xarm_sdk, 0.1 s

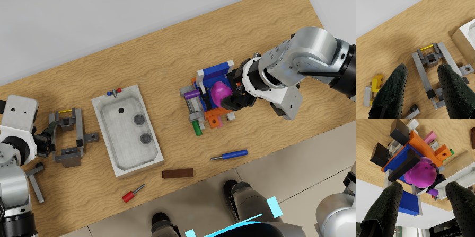R 282 -110 198, 20 29 -94, -65 75 9, 50. L 373 238 143, 53 -29 -80, -56 -82 -7, 33. Camera 85 78 951, 24 -10 -97, -38 -92 0
right.set_servo_cartesian([281.7, -109.7, 198.5, 174.5, 19.9, -141.1])
right.set_gripper_position(569)
left.set_servo_cartesian([372.8, 238.4, 142.7, -175.0, -36.9, -37.2])
left.set_gripper_position(383)

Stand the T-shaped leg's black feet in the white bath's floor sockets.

right.set_servo_cartesian([284.5, -109.7, 201.4, 174.4, 20.8, -141.2])
right.set_gripper_position(567)
left.set_servo_cartesian([368.5, 242.2, 128.4, -174.8, -30.2, -47.5])
left.set_gripper_position(394)
